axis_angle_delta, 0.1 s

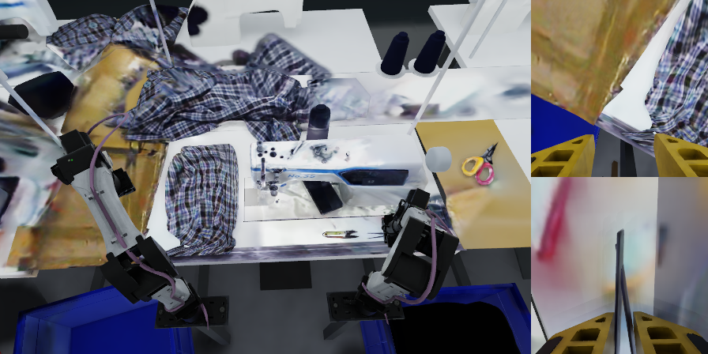R 213 -369 10, 23 -4 -97, -97 1 -23, 11. L 258 421 260, 28 17 -95, 51 -86 0, 40. Camera -174 21 976, 55 0 -84, -3 -100 -2

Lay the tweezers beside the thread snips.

right position: 0.8 0.1 1.0; rotation: -0.36 -0.89 0.29 3.3; gripper: 2.4
left position: 0.0 0.0 0.0; gripper: 3.9
